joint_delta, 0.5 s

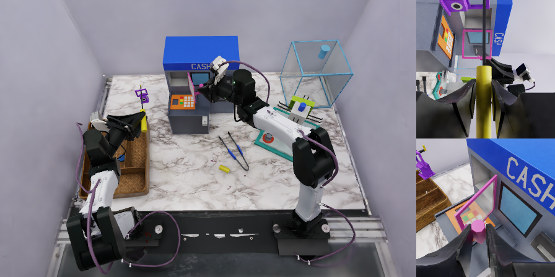R joints 31 109 84 19 -23 -3, 460 52 271, 58 81 -9, 81 -58 0, 16. L joints 16 61 26 35 39 -91, 335 265 265, 92 -39 -2, 2 1 100, 18. Camera -160 21 979, 49 1 -87, 0 -100 -1

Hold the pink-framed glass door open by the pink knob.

R582517516510647518493 L546481508460561509482
